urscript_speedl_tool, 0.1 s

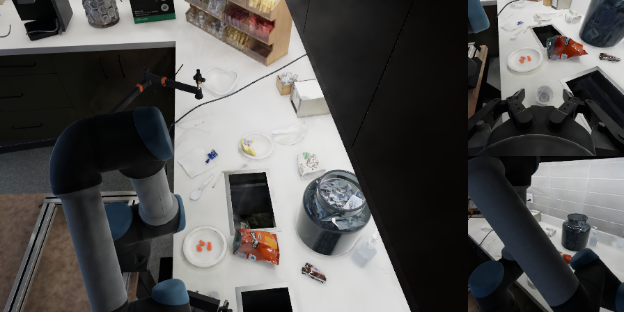R -59 1055 319, 20 72 67, 96 0 -29, 85. Camera 1128, 1 77 64, 100 -1 0

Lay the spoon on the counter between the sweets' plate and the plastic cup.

speedl(in_tool([0.108, -0.075, 0.065, -0.06, -0.28, 0.08]), a=5)
rq_move(1)
